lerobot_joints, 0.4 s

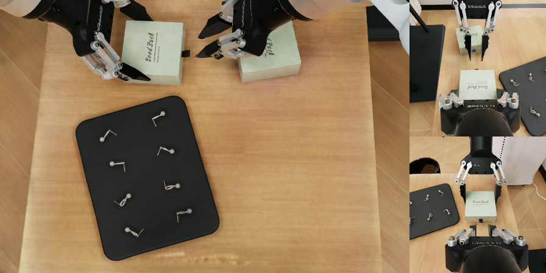R joints 21 68 -60 60 42 -27 -61, 614 48 516, 1 59 -81, 100 -1 1, 25. L joints -21 -53 61 -58 -37 13 74, 614 122 491, 0 -57 -82, -100 1 0, 78. Camera 303 2 1160, 28 6 -96, 6 -100 -4
{"right_j1.pos": 21.2, "right_j2.pos": 67.7, "right_j3.pos": -60.4, "right_j4.pos": 60.4, "right_j5.pos": 42.0, "right_j6.pos": -27.1, "right_j7.pos": -61.3, "right_grip.pos": 24, "left_j1.pos": -20.9, "left_j2.pos": -52.9, "left_j3.pos": 60.8, "left_j4.pos": -57.9, "left_j5.pos": -36.6, "left_j6.pos": 13.3, "left_j7.pos": 73.8, "left_grip.pos": 77}

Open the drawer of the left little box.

{"right_j1.pos": 19.4, "right_j2.pos": 69.8, "right_j3.pos": -60.7, "right_j4.pos": 59.1, "right_j5.pos": 41.8, "right_j6.pos": -26.7, "right_j7.pos": -59.6, "right_grip.pos": 23, "left_j1.pos": -21.8, "left_j2.pos": -52.9, "left_j3.pos": 62.6, "left_j4.pos": -57.9, "left_j5.pos": -38.2, "left_j6.pos": 12.8, "left_j7.pos": 73.2, "left_grip.pos": 70}
